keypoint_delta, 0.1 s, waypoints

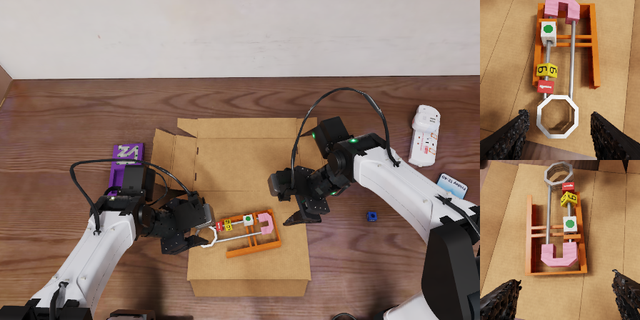R 91 696 277, -62 77 -13, -19 1 98, 73. L -97 725 232, 63 77 13, 21 -1 -98, 50. Camera 818, -1 87 50, 100 1 0

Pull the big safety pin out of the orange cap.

R498498498499500504501500496 L500501498499500506501499497
